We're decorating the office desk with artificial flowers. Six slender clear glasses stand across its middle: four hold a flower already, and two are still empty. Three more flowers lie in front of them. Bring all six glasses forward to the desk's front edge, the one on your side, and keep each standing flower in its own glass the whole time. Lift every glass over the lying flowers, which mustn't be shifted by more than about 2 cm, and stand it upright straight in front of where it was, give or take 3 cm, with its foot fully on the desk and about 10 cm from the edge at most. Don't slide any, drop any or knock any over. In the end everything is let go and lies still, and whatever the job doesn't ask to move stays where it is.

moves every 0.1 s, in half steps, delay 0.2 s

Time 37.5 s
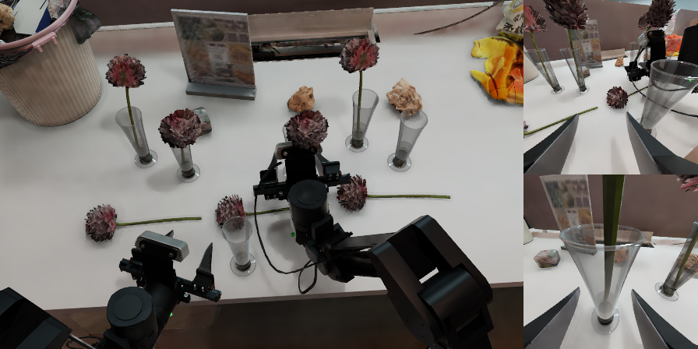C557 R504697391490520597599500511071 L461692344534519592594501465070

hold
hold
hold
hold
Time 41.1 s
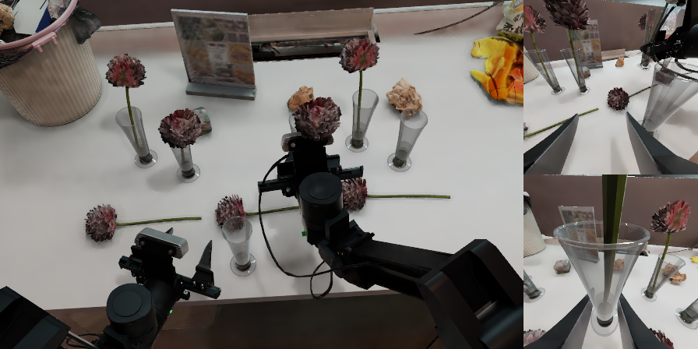C557 R507679378485521597599500515032 L461692345534520592594501465070

R501504435500490500490
R502506432500490500490
R497502433
R498504430502500499490
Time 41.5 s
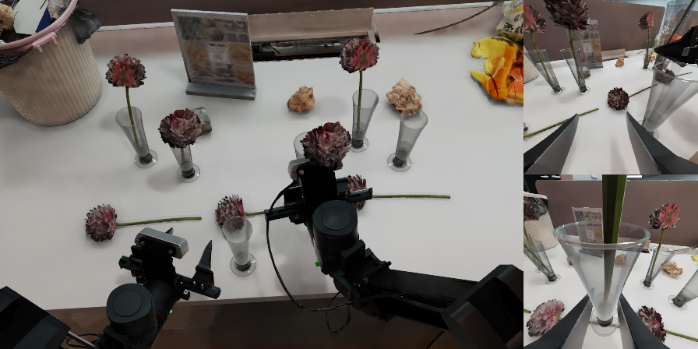C557 R508679368480521596598500520032 L461692345534520592594501465070

R497506436
R498514437500506500490
R497520436500510500490
R497516458498508501490
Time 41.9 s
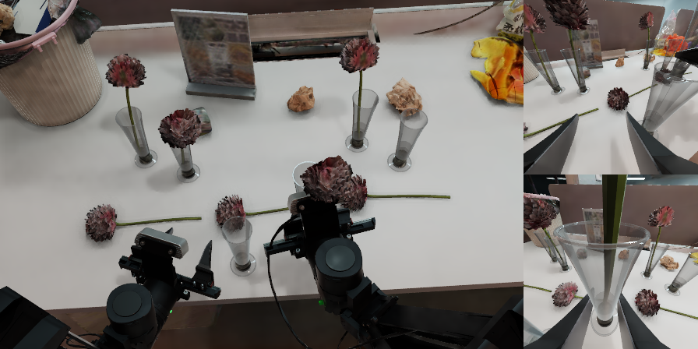C557 R507679354479520596598499522032 L461692345534520592594501465070

R500530474498510501490
R501548476500512500490
R498546481499508498490
R501542492497506500490
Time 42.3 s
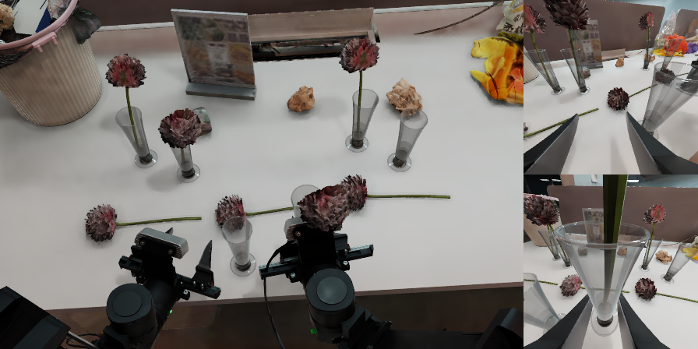C557 R506682346484519597599499516032 L461692345534520592594501465070

R502540499498506501490
R502548496
R499536496499504498490
R502530499
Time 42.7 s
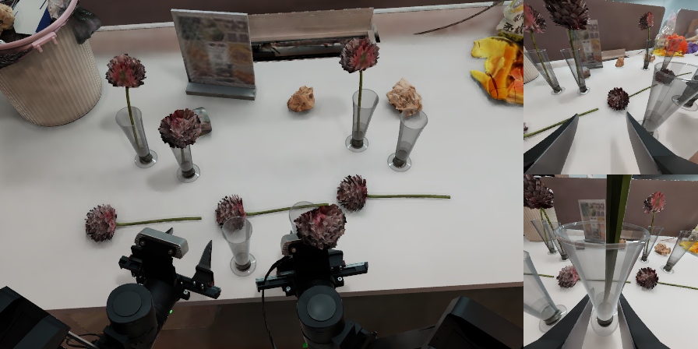C557 R505691344488520597599499513032 L461692345534520592594501465070

R503528500
R503528500
R504526499
R504526499496500498490
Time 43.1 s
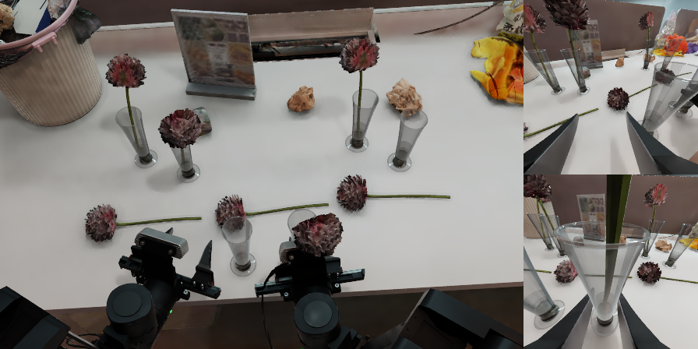C557 R505694344488519597599499512032 L461692345534520592594501465070

R504526499
R504528499493500498490
R502526499493500498490
R502520499
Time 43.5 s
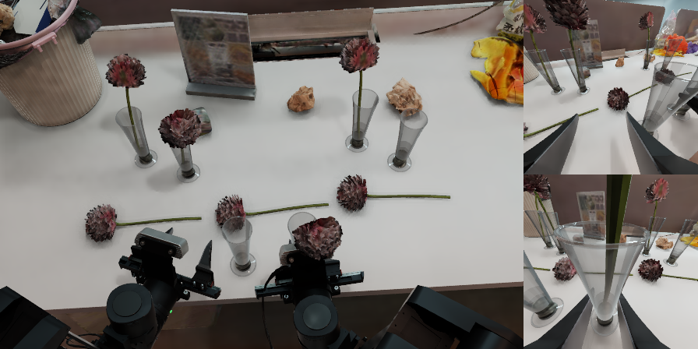C557 R505697344489520597599500512032 L461692345534520592594501465070

R502518499
R503516497
R502516499
R503516500
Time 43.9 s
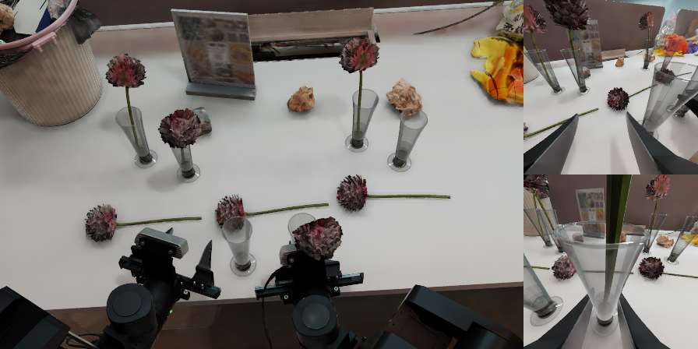C557 R505697344489521597599500512032 L461692345534520592594501465070

R502514499
R502512499
R503512497
R503512497
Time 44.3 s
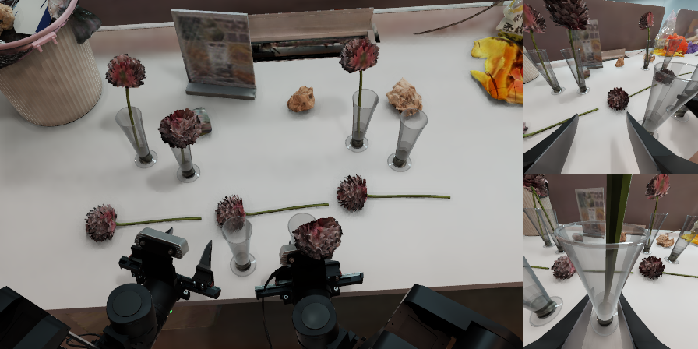C557 R505697344489521597599500511032 L461692345534520592594501465070

R502512499
R502510499
R502510496497500497540 L498500504
R502510496497500497540 L495500509
R507500484500498500527 L494498515500498500500
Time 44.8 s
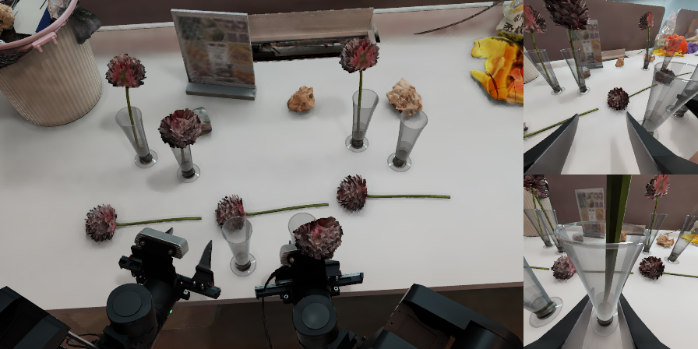C557 R505698344489521597599500512037 L461692345534519592594501465070

R509488472503494503508 L494498518
R521486465504482505500 L492498525500498500500
R529482466505472506500 L488500530498496501500
R543478483505470506500 L486498534
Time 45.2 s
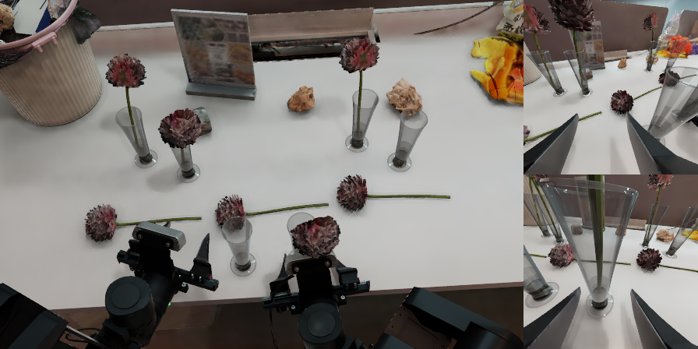C557 R508702340486525596599497515069 L459692348532519593594501467070

R544472498507468505500 L486498537501496502500
R543470524505478503500 L488500536
R538470544507488502500 L490498532500498500500
R532476546506494501500 L493496526
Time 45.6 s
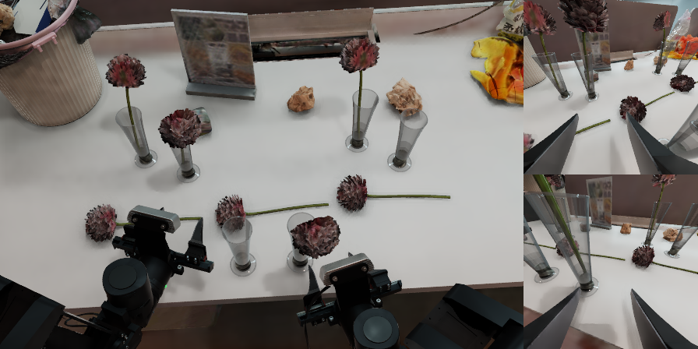C557 R520700338469526591595501532070 L456691356528519594596502471070

R529480551504502499500 L493498523498498501500
R525478560504508499500 L492500522
R526476564504512499500 L492500522500498500500
R524478568502516499500 L492500522
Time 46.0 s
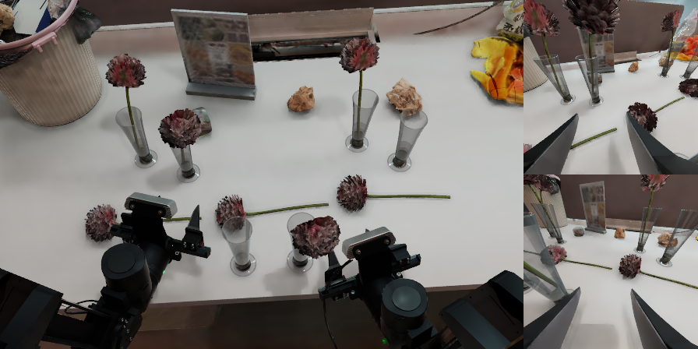C557 R526698347470525592595501531070 L454691361527519594596502472070

R521478570502518499500 L494498521500498500500
R521480570502520499500 L492496519
R519482572502528499500 L491498520500498500500
R516480574502534499500 L492498522
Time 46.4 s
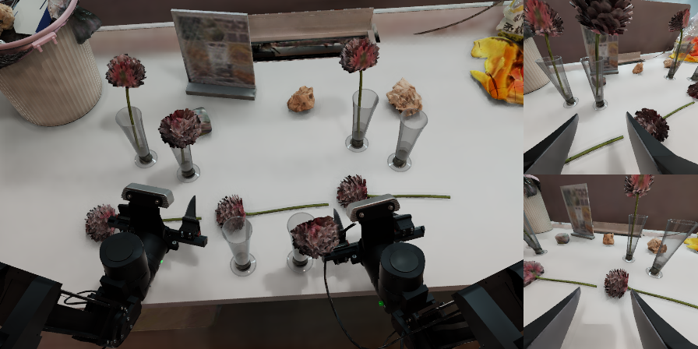C557 R530694360479525595598500522070 L452690365525519595597502474070

R511482552502526499500 L497500515
R508484545500526500500 L500500516500500500500
R506482552500532500500 L499502518
R502484537503524500500 L500500513
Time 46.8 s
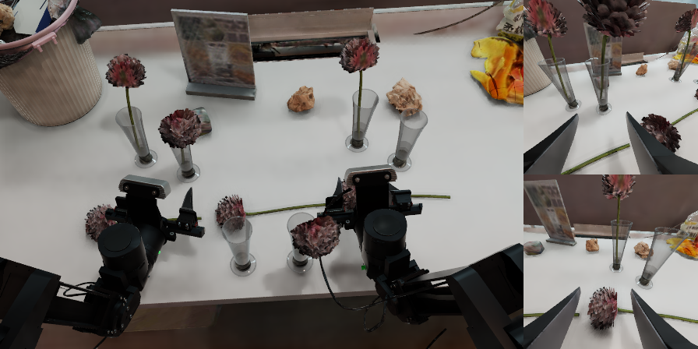C557 R533692373496526597600499504070 L451690369524519595597501476070

R504488530503522500500 L500502510
R504488533503520500500 L502500512
R502484532503518500500 L503500510
R504488525503514500500 L503500507
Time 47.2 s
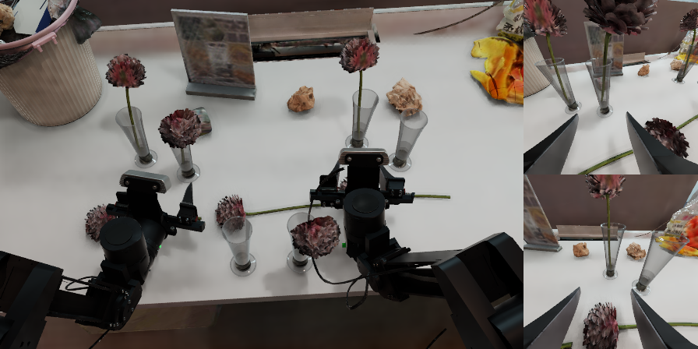C557 R533692381511526596599499489070 L451690371523519596597501476070

R503490523503512500500 L504502505
R502488519503510500500 L501502504
R504488517503508500500 L501500504
R501488514503508500500 L503498503
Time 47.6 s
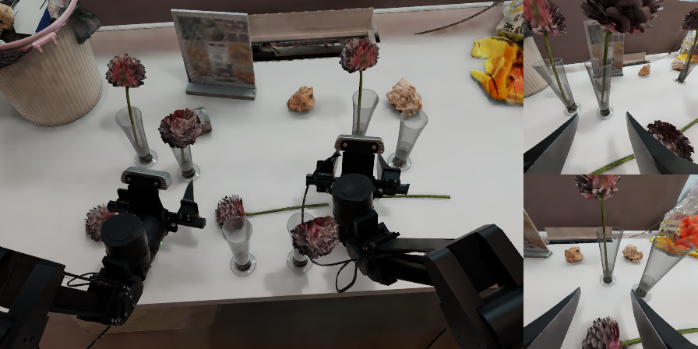C557 R534691386519527594598498481070 L451691373523519595597501476070

R501490514504506502500 L504498505
R505488516504506502500 L504500505
R504488515504504502500 L503500503
R503488510
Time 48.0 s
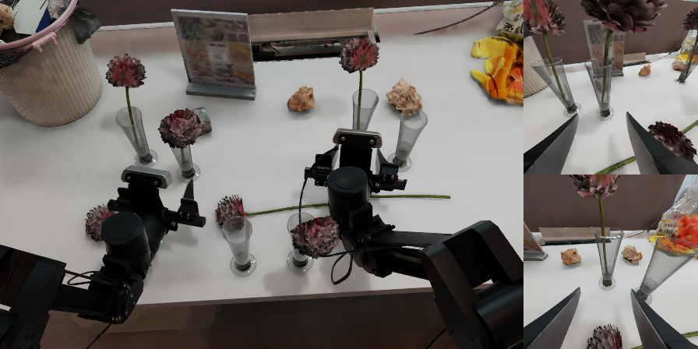C557 R534691389521527594598498479070 L451691373523519595597501476070

R501488504
R500486503
R500486503
R500486503
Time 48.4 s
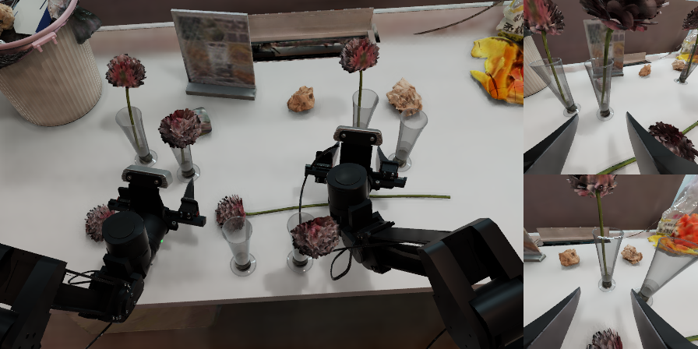C557 R534692390522527594598498478070 L451691374523519595597501476070

R500486503
R500488503
R500492500
R500494500
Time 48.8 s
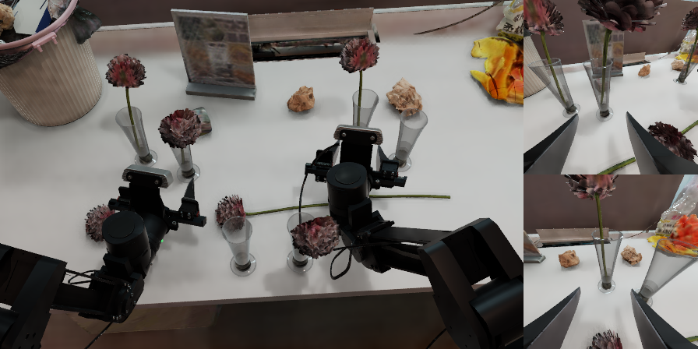C557 R534691390522527594597499477070 L451691374524519595597501476070

hold
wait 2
R503502516502502499500 L503508516
R506508533500506500500 L504514533
R509516546499510498500 L505520545
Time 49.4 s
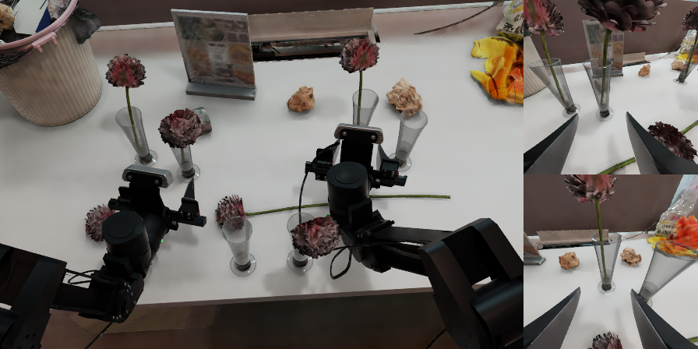C557 R534689391523525594597500477070 L451691375524519595597501476070

R514524546496512498500 L506518546
R511524540496512498500 L508516542
R507520525496508498500 L506512526
R506518521494506499500 L504508520
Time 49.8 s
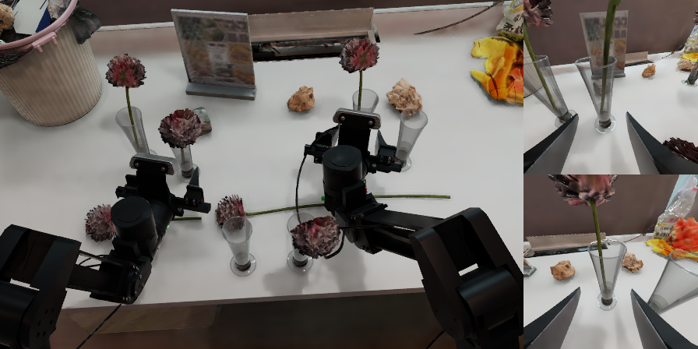C557 R536690399528524593596500471070 L452695383524519595597501476070

R506516521494506499500 L505504522
R508516519497506500500 L505502522
R510516515497506500500 L504504517
R508514514 L503506513
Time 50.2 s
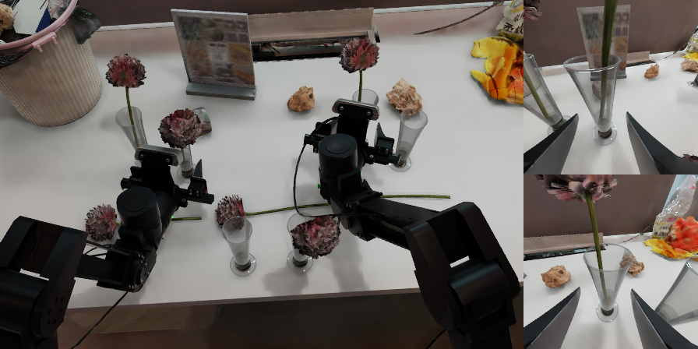C557 R537691405532524591594499467070 L453696388524518595597501476070

R503512507 L502504509
R503514507496502498500 L502502509
R504514512 L503500513
R504514512497504500500 L503502513
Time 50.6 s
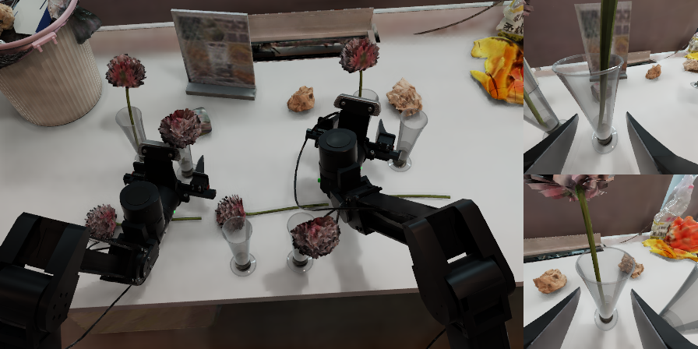C557 R538691407534524591594499465070 L454696390524519595597501476070

R505514506 L502502506
R503514500
R502512499
R501512502
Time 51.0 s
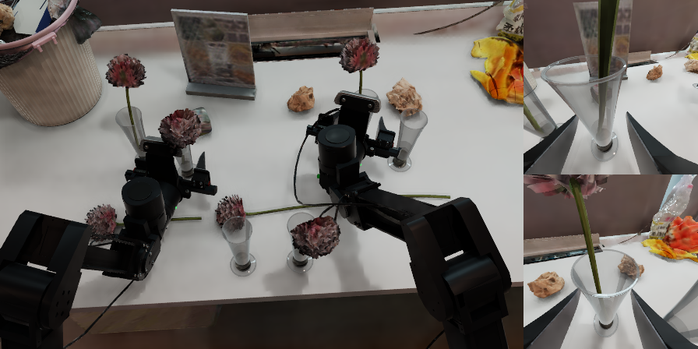C557 R538692408536524590593499463070 L454697392524519595597501476070

R501512502
R500510500
R500504500
hold
